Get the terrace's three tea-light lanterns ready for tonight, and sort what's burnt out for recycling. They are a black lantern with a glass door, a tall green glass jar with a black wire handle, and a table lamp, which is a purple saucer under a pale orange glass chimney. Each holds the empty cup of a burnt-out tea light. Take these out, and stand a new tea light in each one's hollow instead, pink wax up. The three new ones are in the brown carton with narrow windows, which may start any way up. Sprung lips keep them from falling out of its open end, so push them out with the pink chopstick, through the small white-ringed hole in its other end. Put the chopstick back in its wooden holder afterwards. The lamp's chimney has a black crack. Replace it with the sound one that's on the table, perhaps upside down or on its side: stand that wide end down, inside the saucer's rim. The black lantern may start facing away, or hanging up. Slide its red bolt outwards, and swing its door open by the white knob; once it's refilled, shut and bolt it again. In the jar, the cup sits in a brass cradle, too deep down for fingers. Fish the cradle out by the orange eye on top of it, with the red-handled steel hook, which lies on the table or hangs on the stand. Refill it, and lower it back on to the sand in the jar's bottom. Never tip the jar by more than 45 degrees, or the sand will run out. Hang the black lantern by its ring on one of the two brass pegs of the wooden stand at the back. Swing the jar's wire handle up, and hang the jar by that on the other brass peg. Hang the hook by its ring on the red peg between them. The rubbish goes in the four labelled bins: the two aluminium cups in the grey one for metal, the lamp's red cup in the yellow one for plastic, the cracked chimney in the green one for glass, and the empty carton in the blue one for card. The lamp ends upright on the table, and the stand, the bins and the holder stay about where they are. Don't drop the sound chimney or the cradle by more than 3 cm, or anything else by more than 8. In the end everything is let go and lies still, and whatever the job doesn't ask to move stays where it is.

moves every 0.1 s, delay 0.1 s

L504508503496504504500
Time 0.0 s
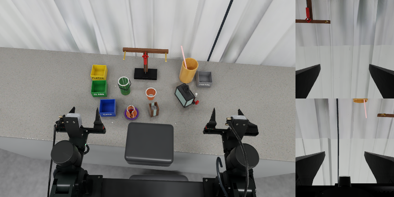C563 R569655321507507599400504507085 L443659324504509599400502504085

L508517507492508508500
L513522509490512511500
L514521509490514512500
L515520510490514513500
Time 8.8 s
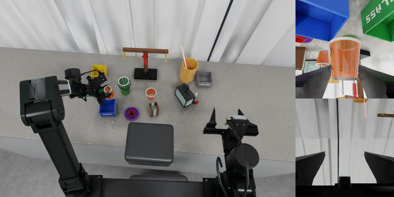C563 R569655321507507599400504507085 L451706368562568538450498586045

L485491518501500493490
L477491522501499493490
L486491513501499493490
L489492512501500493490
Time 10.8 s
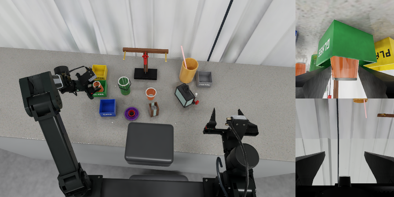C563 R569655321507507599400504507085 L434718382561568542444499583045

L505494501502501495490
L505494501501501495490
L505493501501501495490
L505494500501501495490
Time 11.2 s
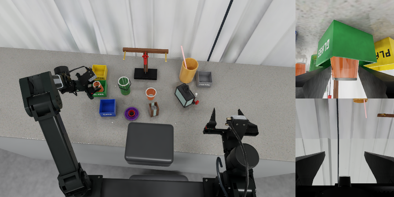C563 R569655321507507599400504507085 L434718382561567542444499583045

L503496500501501496490
L501497500
hold
hold
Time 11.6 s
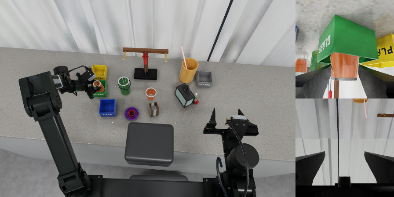C563 R569655321507507599400504507085 L435717382564564542445500583045

hold
hold
L500500500500500500516
L499501500500500500516
L492492495500500500511
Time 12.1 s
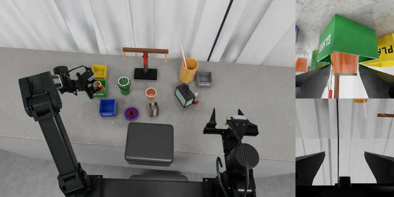C563 R569655321507507599400504507085 L435717382564564542445500584053

L485483490
L481475487
L482473486
L503483481498504503500
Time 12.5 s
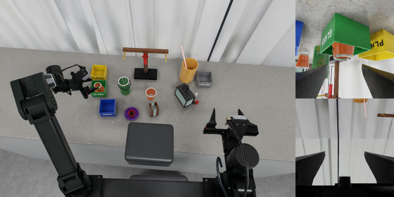C563 R569655321507507599400504507085 L429710379564564543445500583059

L522491477497507505500
L526497481498508505500
L526500482498508505500
L525501481498507506500
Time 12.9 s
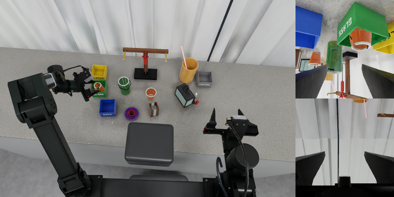C563 R569655321507507599400504507085 L436706372566566536452500588059

L528501480498508507500
L530501481499508507500
L530502480499508507500
L528501481499508507500
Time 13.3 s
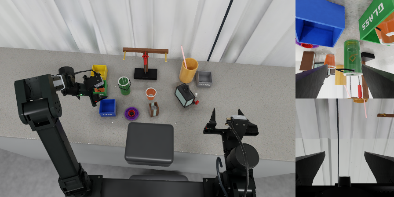C563 R569655321507507599400504507085 L448706364565571527462500592059

L528502482499508507500
L529503481499508507500
L528504481499508507500
L526511482499507507500
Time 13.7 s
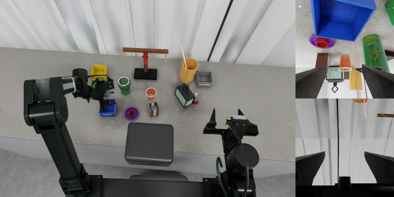C563 R569655321507507599400504507085 L460707357563575518473499596059

L523517484499506507500
L520519487499505506500
L513514492499503504500
L509513493499502504500
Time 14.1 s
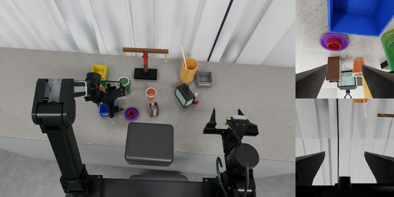C563 R569655321507507599400504507085 L470712351560579512483499598059

L507512494499501504500
L507513494499501503500
L506511495499501503500
L504509496
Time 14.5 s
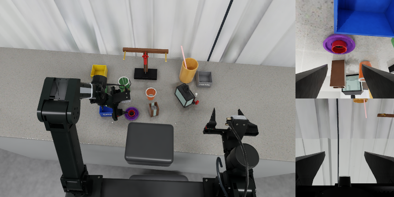C563 R569655321507507599400504507085 L473715349559580509486499599059

L503507496500501503500
L502507496
L503507496
L503508496499500502500
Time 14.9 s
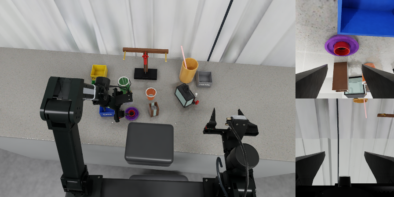C563 R569655321507507599400504507085 L475718348558581508487499599059

L501506498
L499504499
L498502500
L498501500
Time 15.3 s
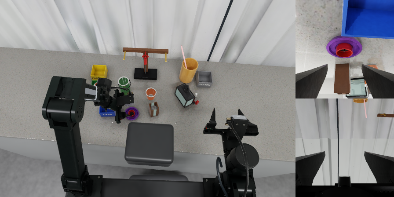C563 R569655321507507599400504507085 L476719347558581507488500599059

L498501500
L498501500
hold
hold
hold
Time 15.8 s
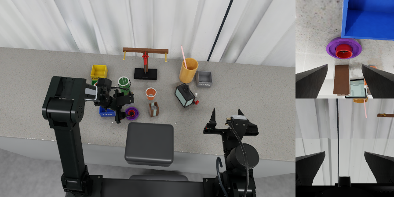C563 R569655321507507599400504507085 L476719347557582507487500599059

hold
L504508499
L507517499
L507522499
L507521500
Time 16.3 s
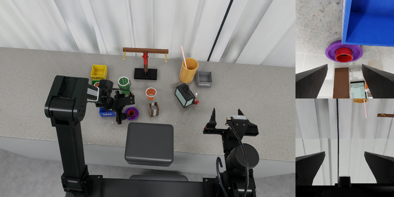C563 R569655321507507599400504507085 L477723347557582507487500599059

L504512501
L501505501
L500501501501500500467
L500501501500500500467
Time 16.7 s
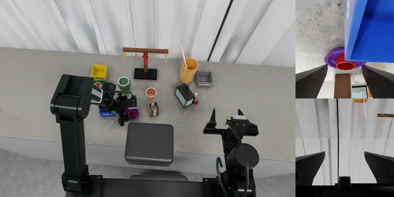C563 R569655321507507599400504507085 L479727346557582508487500599053

L500502500500500500480
L500502499500500500494
L500501499500500500494
L500501499500500500494
